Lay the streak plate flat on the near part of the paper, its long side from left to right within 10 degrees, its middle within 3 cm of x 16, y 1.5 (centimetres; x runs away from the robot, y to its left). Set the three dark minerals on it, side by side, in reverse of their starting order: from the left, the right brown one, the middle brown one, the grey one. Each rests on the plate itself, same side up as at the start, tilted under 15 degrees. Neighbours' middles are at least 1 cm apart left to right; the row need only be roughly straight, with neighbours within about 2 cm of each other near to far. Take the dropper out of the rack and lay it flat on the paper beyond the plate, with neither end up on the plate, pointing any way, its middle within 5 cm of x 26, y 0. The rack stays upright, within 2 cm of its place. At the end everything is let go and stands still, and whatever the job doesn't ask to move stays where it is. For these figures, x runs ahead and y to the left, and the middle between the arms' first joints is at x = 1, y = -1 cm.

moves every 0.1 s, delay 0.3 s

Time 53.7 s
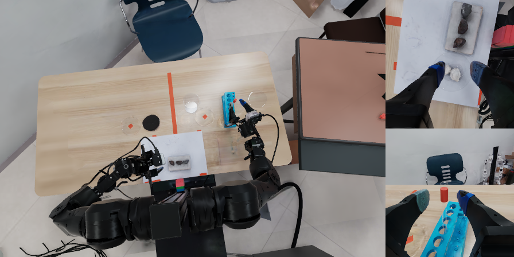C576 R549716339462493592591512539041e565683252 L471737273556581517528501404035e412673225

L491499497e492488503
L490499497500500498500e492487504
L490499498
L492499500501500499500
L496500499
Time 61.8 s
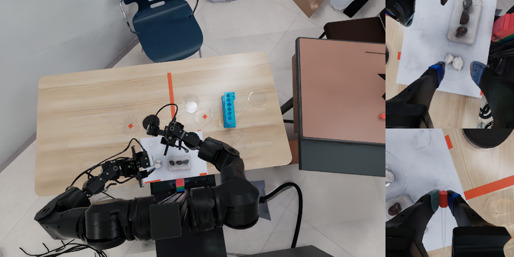C576 R475749299479598503520501598009e534685271 L465737272560578519528501404035e408666225

R497506499
R499505500
R499506500
R499507500
R499508499
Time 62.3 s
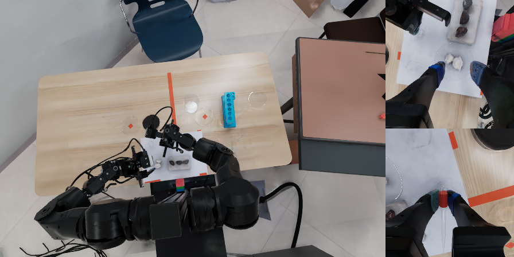C576 R473752299481598503518500598009e530685271 L465737272560578519528501404035e408666225

R499506499
R499503499
hold
R498500500
hold
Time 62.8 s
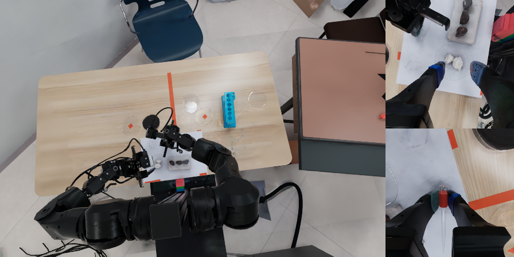C576 R474755299481598503518500598009e529685271 L465737272560578519528501404035e408666225

hold
hold
hold
R500495500499500499528
R500491500499500499528
R500480500500500501521
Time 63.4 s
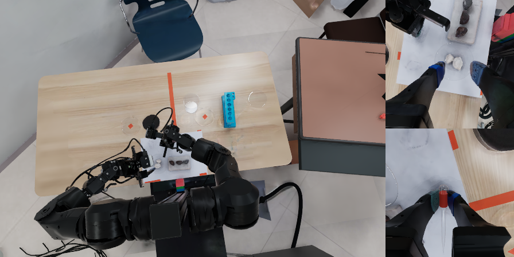C576 R473755299481598503518500598009e529685271 L465737272560578519528501404035e408666225

R500472501501501502505
R513467501502504507500
R522465498502506511500
R530471497502507511500
R524475495503506512500
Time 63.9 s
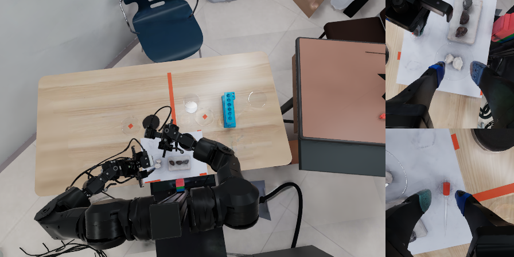C576 R476744299476597505519500598035e537685270 L465737272560578519528501404035e408666225

R513485496502503508500
R505494498500501503500
R498498500
R499498501
R499498501
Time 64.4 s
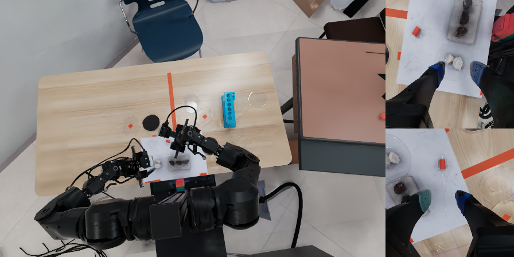C576 R485737297467594509525500597035e551685267 L465737272560578519528501404035e408666225

R499498501
hold
hold
hold
hold
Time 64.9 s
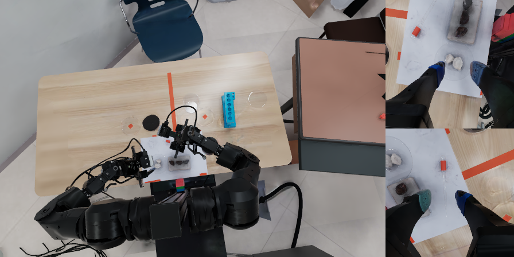C576 R484736297466594509525500597035e551685267 L465737272560578519528501404035e408666225

hold
hold
hold
hold
hold
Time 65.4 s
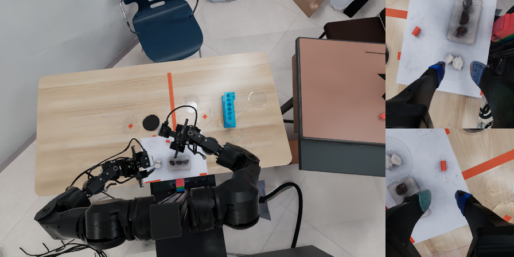C576 R484736297466594509525500597035e551685267 L465737272560578519528501404035e408666225

hold
hold
hold
hold
hold
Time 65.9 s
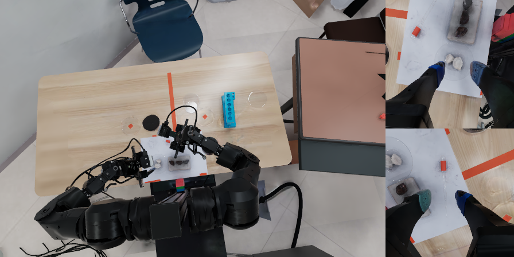C576 R484736297466594509525500597035e551685267 L465737272560578519528501404035e408666225

done
